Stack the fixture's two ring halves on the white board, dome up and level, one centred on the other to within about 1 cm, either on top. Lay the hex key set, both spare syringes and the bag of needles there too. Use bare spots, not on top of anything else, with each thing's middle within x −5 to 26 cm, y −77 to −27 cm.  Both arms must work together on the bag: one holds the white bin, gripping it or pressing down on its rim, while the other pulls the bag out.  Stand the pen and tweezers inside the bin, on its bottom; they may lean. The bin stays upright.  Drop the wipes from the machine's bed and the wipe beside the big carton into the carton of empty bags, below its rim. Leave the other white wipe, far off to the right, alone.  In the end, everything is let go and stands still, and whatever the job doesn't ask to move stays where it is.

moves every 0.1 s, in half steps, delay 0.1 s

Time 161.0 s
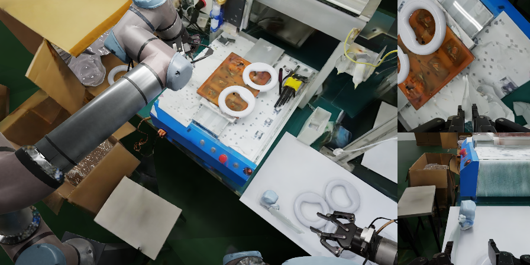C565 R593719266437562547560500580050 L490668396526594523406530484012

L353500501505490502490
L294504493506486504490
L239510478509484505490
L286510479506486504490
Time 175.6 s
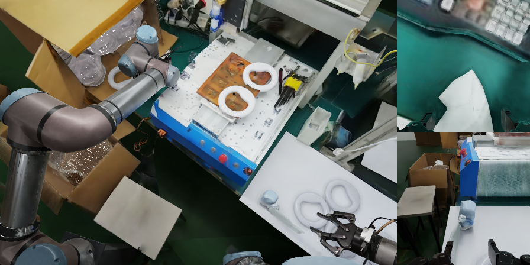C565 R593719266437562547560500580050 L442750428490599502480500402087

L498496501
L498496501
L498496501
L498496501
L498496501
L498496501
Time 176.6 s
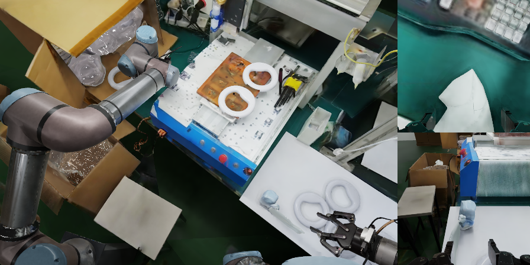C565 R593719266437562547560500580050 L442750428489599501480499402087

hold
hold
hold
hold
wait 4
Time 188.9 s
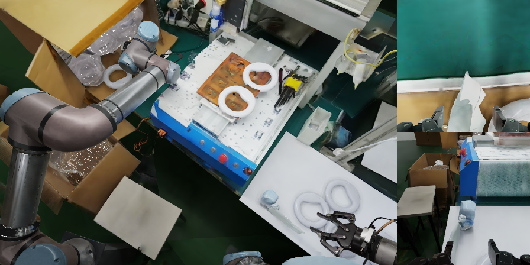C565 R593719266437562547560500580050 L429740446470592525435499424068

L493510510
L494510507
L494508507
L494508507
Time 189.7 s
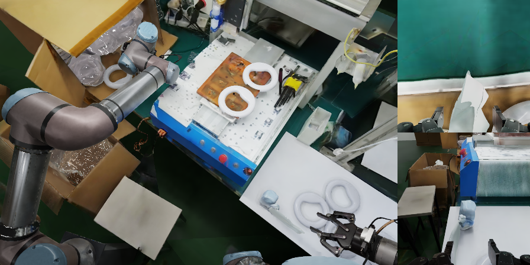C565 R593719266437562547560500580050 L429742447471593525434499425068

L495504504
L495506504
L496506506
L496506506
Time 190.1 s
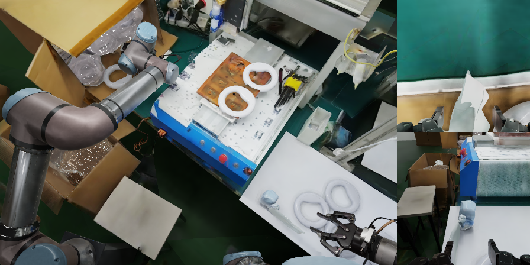C565 R593719266437562547560500580050 L428743447472593525433499426068

L494504507500502500500
L495504504
L495502504
L495500504
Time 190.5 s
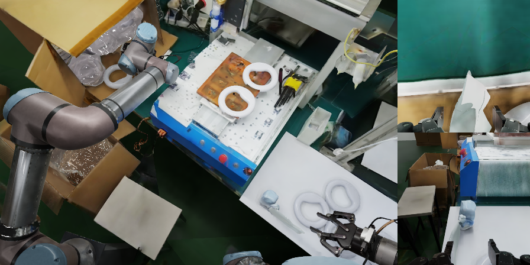C565 R593719266437562547560500580050 L428744448472593525433499426068

L496500502
L496498502
L496498502
L496498502
L496498502
L496498502
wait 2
L498500501500500500480
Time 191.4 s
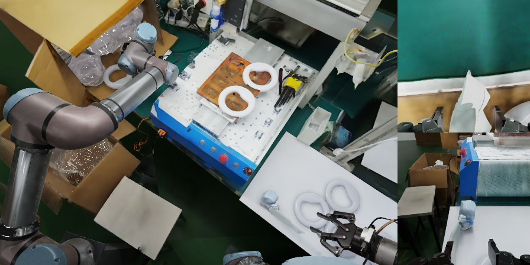C565 R593719266437562547560500580050 L428744448472593525433499426068

L500502500500500500480
L501504502500500500480
L501506502
L502508499500500500494
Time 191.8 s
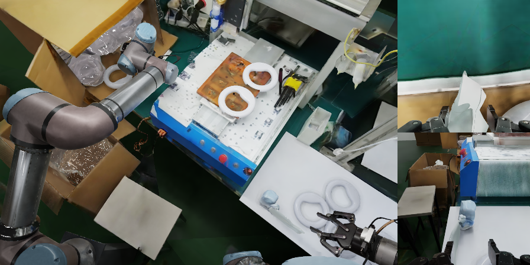C565 R593719266437562547560500580050 L427744448472593525433499426051

L502510499
L502510499
L502512499
L501512497
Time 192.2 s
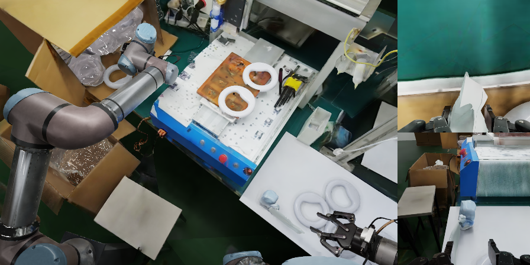C565 R593719266437562547560500580050 L428745448472593525433500426048

L501512497
L501512497
L501512497
L501512497
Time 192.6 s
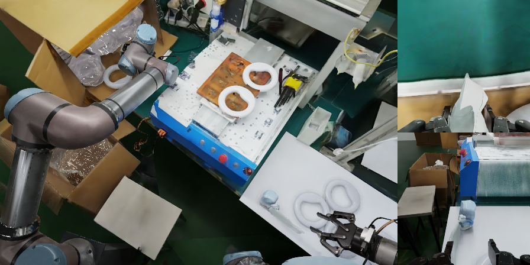C565 R593719266437562547560500580050 L428746448472593525433500426048

L501514497
L501514497
L500500500
hold
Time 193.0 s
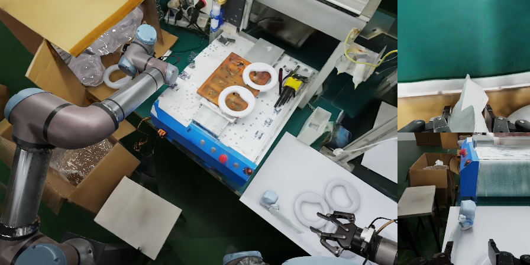C565 R593719266437562547560500580050 L428746448472593525433500426049

L499498498
L499496498
L501496497
L501496497
L501496497
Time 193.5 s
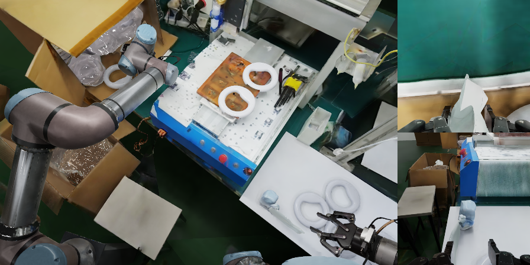C565 R593719266437562547560500580050 L427746448472593525433499426049

L501494497
L502492499
L502492499502500499460
L502494499502500499460
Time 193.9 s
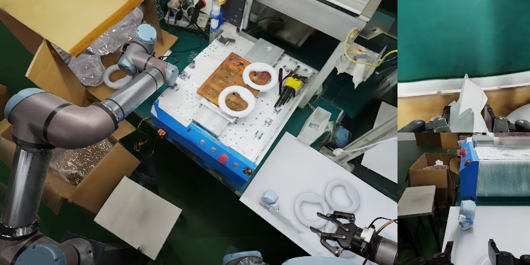C565 R593719266437562547560500580050 L427746448472593525433499426049

L502494499502500499460
L502496499
L501498497500500500460
L501500497500500500462
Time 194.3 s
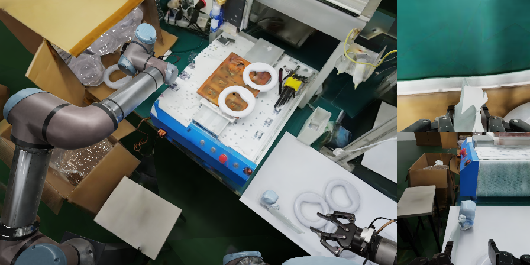C565 R593719266437562547560500580050 L428745448472593526433500426039

L501500497498500501462
L501500497498500501462
hold
hold
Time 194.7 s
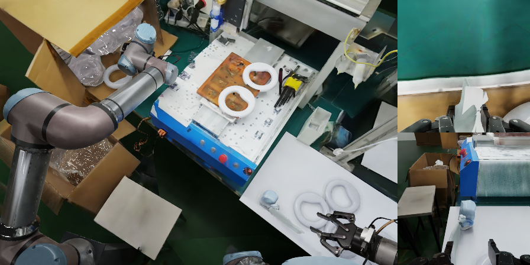C565 R593719266437562547560500580050 L428745448472593526433500426037

L501502497
L501504497
L501504497
L501504497
L501504497
L500504496
L500504496
L500504496
L501504497
L501504497
L506492493
L512480488
L520466482
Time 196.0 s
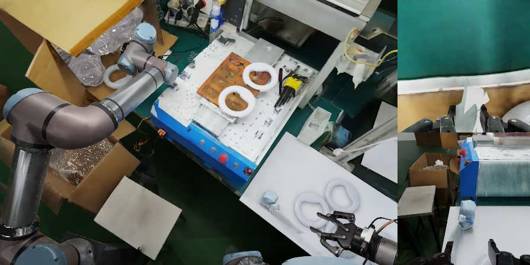C565 R593719266437562547560500580050 L427744448472593525433500426035

L530452475
L551438462500500500468
L567426450500500500470
L578414436500500500470
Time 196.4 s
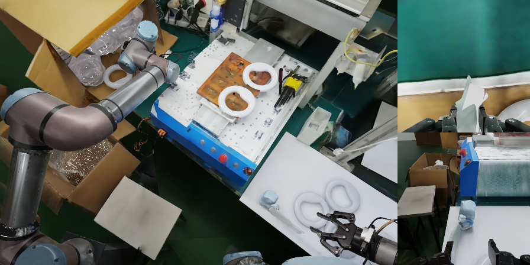C565 R593719266437562547560500580050 L431740446472593525433500426031

L587406425499498498470
L587392410495496494490
L584380396491492491490
L565404416491494491490
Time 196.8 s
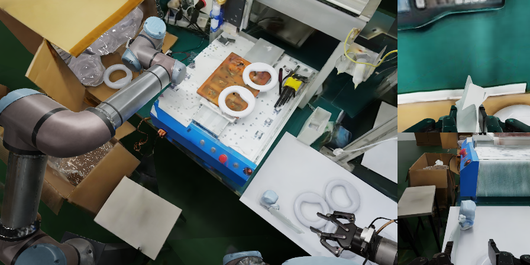C565 R593719266437562547560500580050 L440729438473593524433500426031

L562398408491492489490
L561392402490490487490
L548414421491492491490
L535436442494494492490
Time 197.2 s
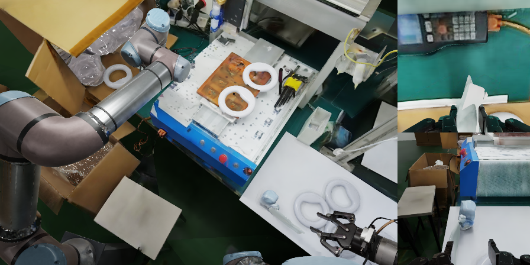C565 R593719266437562547560500580050 L448716427476595520436500423031

L521462464496498495490
L511480480
L506490489
L504494494
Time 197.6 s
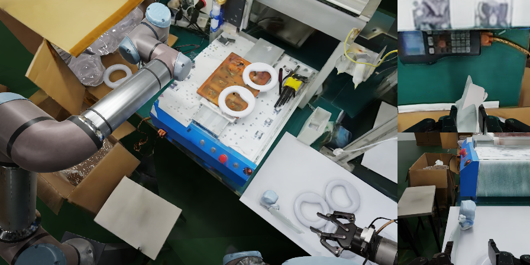C565 R593719266437562547560500580050 L451711422478596517437500422031

L503496497
L503498497
L503498497
L503498497
L503498497
L503498497
L503498497
L504498498
hold
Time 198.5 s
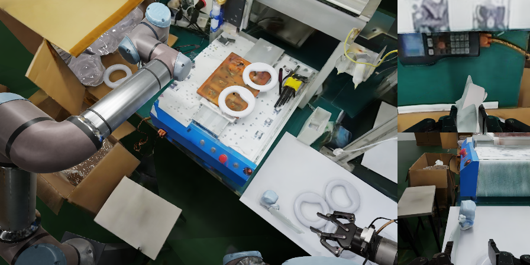C565 R593719266437562547560500580050 L451710421479596517437500422030

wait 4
L497498499
L490496492
L477494479
L461492463503500501490
L444492444
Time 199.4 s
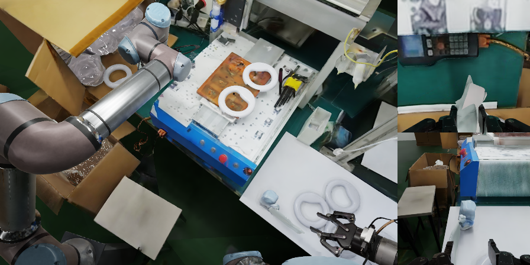C565 R593719266437562547560500580050 L451710420479596517437500422030

L425490427505500502490
L408492410505500502490
L393494390507500501490
L378500373507502501490
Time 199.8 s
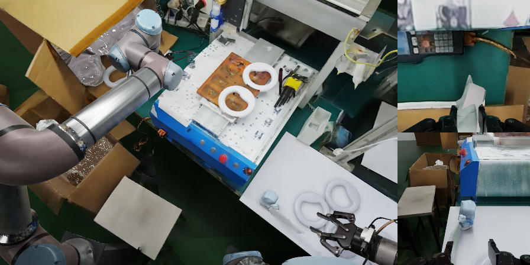C565 R593719266437562547560500580050 L443708412478596519437501422030

L366508355507502501490
L355516340508502503490
L346526326508502503490
L339538316508502503490
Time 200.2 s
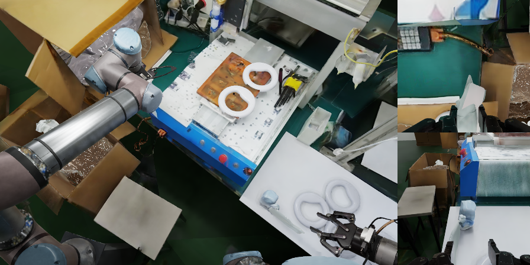C565 R593719266437562547560500580050 L428709395478595522436503423030

L335548307508502503490
L372542349
L373548347
L371556343505500502490
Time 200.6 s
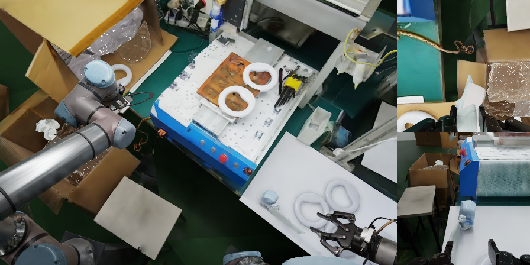C565 R593719266437562547560500580050 L410713374477594525436504424030

L364566331505500502490
L361574324505500502490
L363578325506500504490
L373578336505500502490
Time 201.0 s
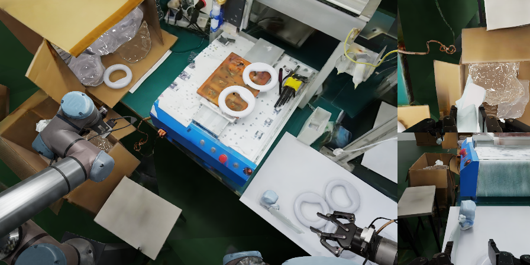C565 R593719266437562547560500580050 L394720355476593527436506424030

L385576353505500502490
L400568372
L420558396
L441544424503502501490
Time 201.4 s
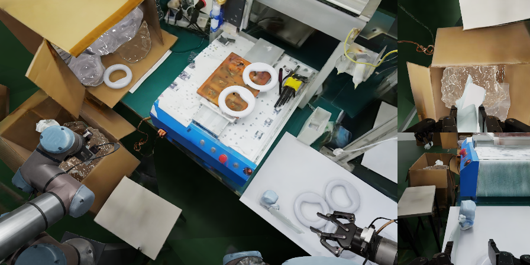C565 R593719266437562547560500580050 L380729336476593529436507424030

L462528451
L479518472
L487510486
L492506493
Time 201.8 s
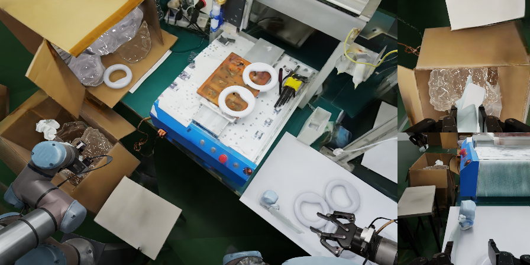C565 R593719266437562547560500580050 L375733329476592530435507424030

L496504495
L497502497
L497502499
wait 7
L496502502
L495504513
L491508528497500497490
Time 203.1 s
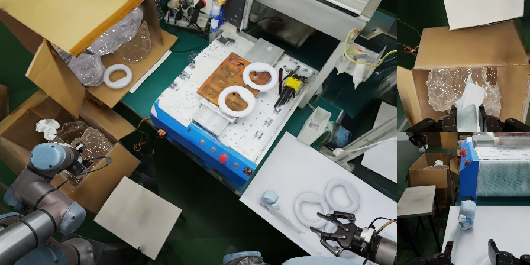C565 R593719266437562547560500580050 L374733329476592530435507425030

L483516550496500495490
L471528572494502492490
L455542593493502490490
L433560609494504487490
